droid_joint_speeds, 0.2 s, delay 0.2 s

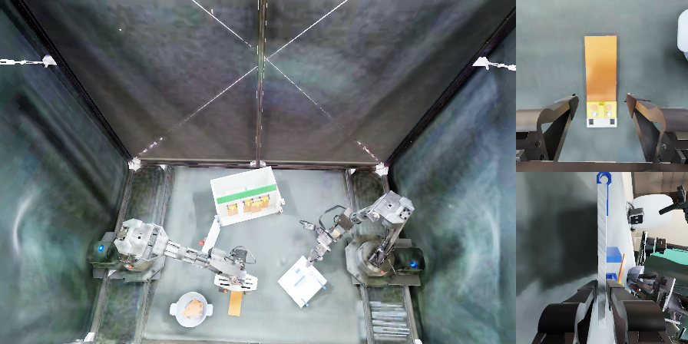R joints -44 13 68 87 68 -80, -23 -211 57, -66 65 -38, -28 27 92, 7. L joints -13 19 11 -11 58 -91, -129 72 43, -16 1 -99, 10 99 0, 57. Camera -238 6 1242, 46 0 -89, 2 -100 2

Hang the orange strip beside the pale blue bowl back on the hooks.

[0.00, 0.00, 0.00, 0.00, 0.00, 0.00, 1.00, 0.00, 0.00, 0.01, 0.00, 0.00, 0.00, 0.05]
